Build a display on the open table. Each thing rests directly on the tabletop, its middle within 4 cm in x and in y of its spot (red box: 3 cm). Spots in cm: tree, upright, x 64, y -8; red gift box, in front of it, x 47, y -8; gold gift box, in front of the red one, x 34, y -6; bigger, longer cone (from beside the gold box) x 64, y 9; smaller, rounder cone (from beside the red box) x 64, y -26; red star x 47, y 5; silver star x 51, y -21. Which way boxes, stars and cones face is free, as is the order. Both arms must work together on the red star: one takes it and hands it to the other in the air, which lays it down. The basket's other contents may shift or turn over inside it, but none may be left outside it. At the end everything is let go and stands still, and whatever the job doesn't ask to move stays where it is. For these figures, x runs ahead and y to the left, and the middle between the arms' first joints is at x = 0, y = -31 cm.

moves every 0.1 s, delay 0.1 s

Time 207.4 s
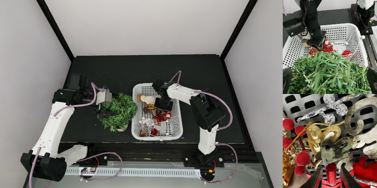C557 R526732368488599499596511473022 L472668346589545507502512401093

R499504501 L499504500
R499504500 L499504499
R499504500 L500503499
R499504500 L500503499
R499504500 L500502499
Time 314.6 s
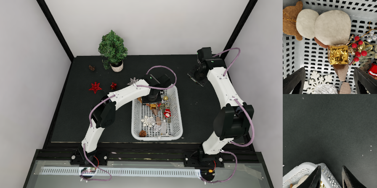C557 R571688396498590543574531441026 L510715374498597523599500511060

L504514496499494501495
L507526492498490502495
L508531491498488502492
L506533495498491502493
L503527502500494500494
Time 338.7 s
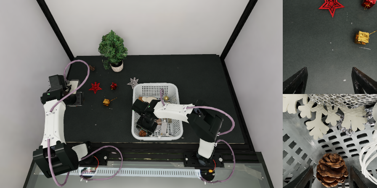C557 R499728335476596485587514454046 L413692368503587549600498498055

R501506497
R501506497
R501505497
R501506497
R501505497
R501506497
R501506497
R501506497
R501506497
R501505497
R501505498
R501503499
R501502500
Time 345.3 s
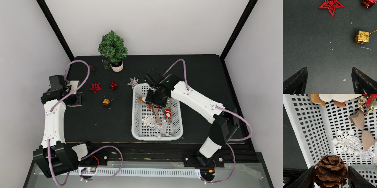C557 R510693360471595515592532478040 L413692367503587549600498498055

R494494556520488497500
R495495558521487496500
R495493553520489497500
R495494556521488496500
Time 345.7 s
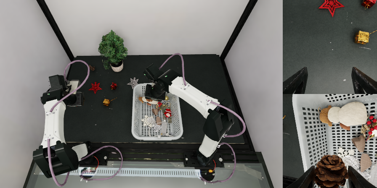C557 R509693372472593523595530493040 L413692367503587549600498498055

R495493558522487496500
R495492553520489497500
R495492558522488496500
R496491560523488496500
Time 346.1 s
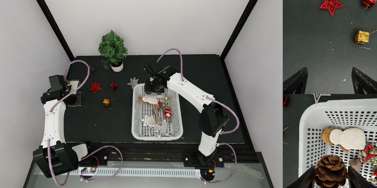C557 R509694382472591531596527508040 L413692367503587549600498498055

R495490555521489497500
R495490558522489496500
R496489560523488496500
R495488555521489497500
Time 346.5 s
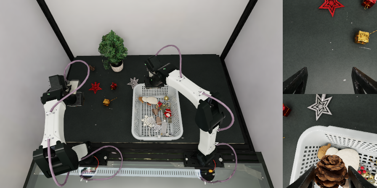C557 R508694393472588539595521522040 L413692367503587549600498498055

R495490558522488496500
R495492561523488496500
R494491554522490497500
R494494556523489497500
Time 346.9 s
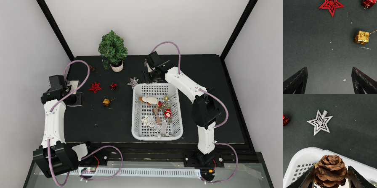C557 R507695405470583547593514535040 L413692367503587549600498498055

R493495558524488497500
R493493553522490498500
R492497556519494500500
R490499557516497502500
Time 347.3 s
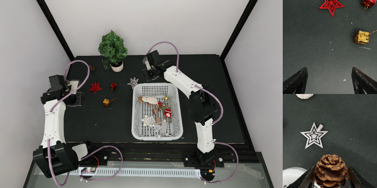C557 R507698415468579553589505546040 L413692367503587549600498498055

R487499561516499504500
R488505561515500505500
R489509559514501505500
R489510557514501506500
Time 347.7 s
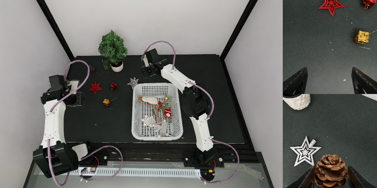C557 R504704428467575558588501548040 L413692367503587549600498498055

R488509557515501506500
R488508556515501506500
R488508556515501506500
R489511552514501506500
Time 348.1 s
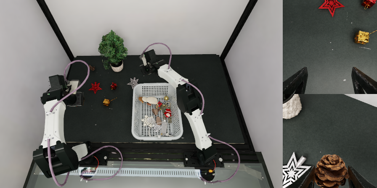C557 R501712440466571562588501547040 L413692367503587549600498498055

R492515546513500505500
R494516540512500505500
R496508533511500504500
R497503529511500504500
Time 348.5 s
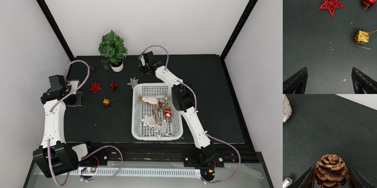C557 R498723449465568565588501547040 L413692367503587549600498498055

R497498526511500504500
R497496525511500504500
R498497524511501504500
R499497521510501503500
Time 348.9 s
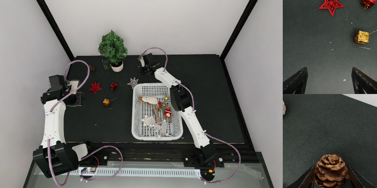C557 R497727452464566566588500547040 L413692367503587549600498498055

R500496518508501503500
R499494515507501503500
R499494513507501503500
R498495511506501503500
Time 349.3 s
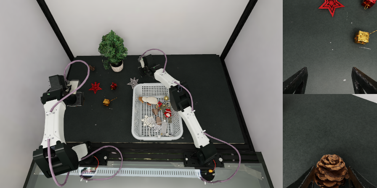C557 R497730453464566566588500547040 L413692367503587549600498498055

R499496511505502503500
R500497512505502503500
R501496512505502503500
R501496512505502503500
R501495513506502503500
R501495513506502503500
R501495512506502503500
R501495512505502503500
R501495512505502503500
R501495512505502503500
R501495512505502503500
R501495512506502503500
R500495512505501503500
R499493510505501503500
R499493508504501502500
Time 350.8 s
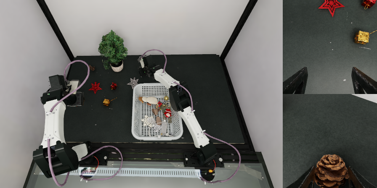C557 R496730453464565567588500547040 L413692367503587549600498498055

R499493507504501502500
R500493507504501502500
R500493507504501502500
R500494507504501502500
R500494506503501502500
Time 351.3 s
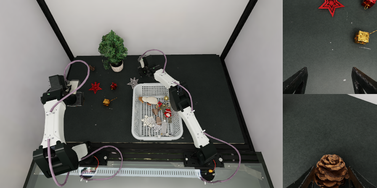C557 R496730454464565567588500547040 L413692367503587549600498498055

R500494506503501502500
R500494506503501502500
R500495506503501502500
R500494506503501502500
R500494506503501502500
R500495506503501502500
R500494506503501502500
R500495506503501502500
R500495506503501502500
R500495506503501502521
R500494506503501502521
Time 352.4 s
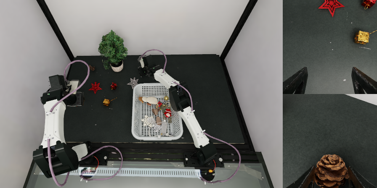C557 R496730454464564567588500547042 L413692367503587549600498498055

R500495506503501502516
R500495505503501502500
R500496505
R500496504
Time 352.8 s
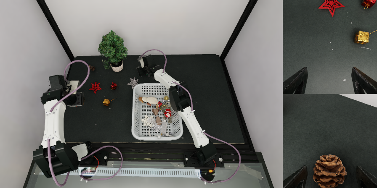C557 R496729454463563568588500547060 L413692367503587549600498498055

R500481504504501502500
R500465505506501503500
R506447502508502505500
R511429498510502506500
R510429498510502506500
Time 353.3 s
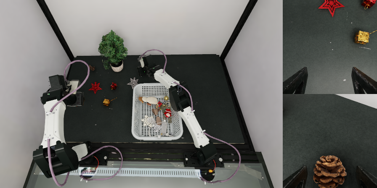C557 R496729453463564568588500547060 L413692367503587549600498498055

R518426496511503506500
R525434491510504505500
R530454484506505503500
R534459483505506503500
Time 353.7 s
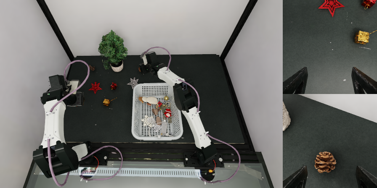C557 R502718449464561570589501546060 L413692367503587549600498498055

R535458484506506503500
R537457480505506503500
R539454480506507503500
R539453480506507503500
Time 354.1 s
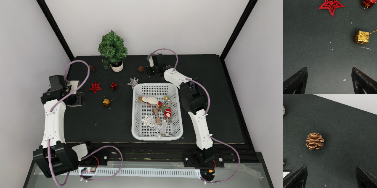C557 R512715442467563570591501542060 L413692367503587549600498498055

R539455479506507502500
R540460478505507502500
R540464476505507501500
R539467477504507501500
